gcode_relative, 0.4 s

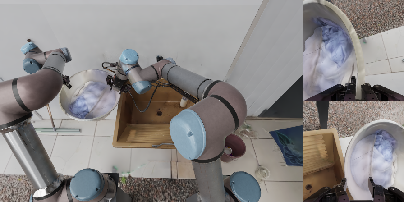R 502 267 1033, 10 37 -92, 24 89 38, 50. L 593 603 944, -10 -35 -93, 24 90 -36, 8. Camera -104 45 1856, 54 2 -84, 2 -100 -1

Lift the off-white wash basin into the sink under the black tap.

T1 G91 G1 X-21.5 Y4.8 Z-51.9 A1.2 B-2.4 C-3.0 S50.2
T2 G91 G1 X0.0 Y-0.2 Z-0.1 A0.0 B-0.1 C0.0 S0.0
